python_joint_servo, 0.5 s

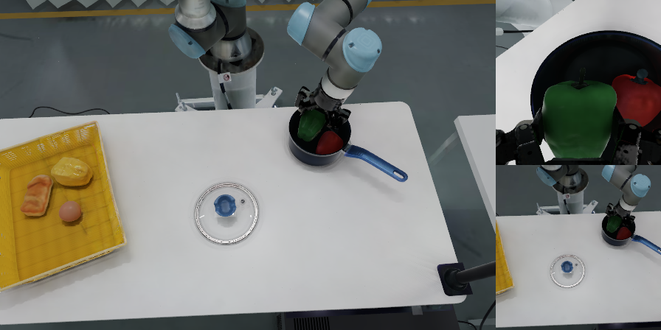R joints 168 -97 -115 -69 88 259, 230 396 97, 0 -19 -98, 0 98 -19, 66. Camera 781 494 895, -39 -22 -90, -46 89 -1
arm.servo_j([2.935, -1.696, -2.001, -1.200, 1.532, 4.520])
arm.gripper.move(0.066)

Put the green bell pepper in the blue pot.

arm.servo_j([2.930, -1.742, -2.073, -1.084, 1.531, 4.515])
arm.gripper.move(0.080)
